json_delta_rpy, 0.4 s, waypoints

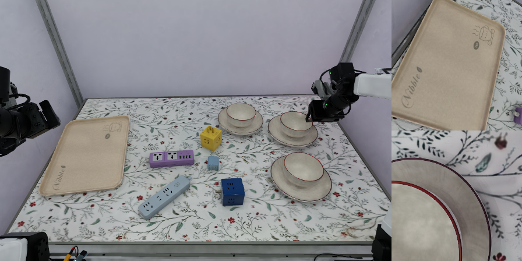R 496 -397 85, 45 13 -88, 8 -99 -10, 45. L 255 422 260, 68 11 -72, 42 -87 27, 94. Camera -199 12 654, 75 3 -66, 1 -100 -2

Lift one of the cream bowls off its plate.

{"right": {"position": {"x": 18.0, "y": 2.8, "z": -24.8}, "rotation": {"roll": -0.1, "pitch": -0.9, "yaw": -0.4}, "grip": 0.47}, "left": {"position": {"x": 0.0, "y": 0.0, "z": 0.1}}}
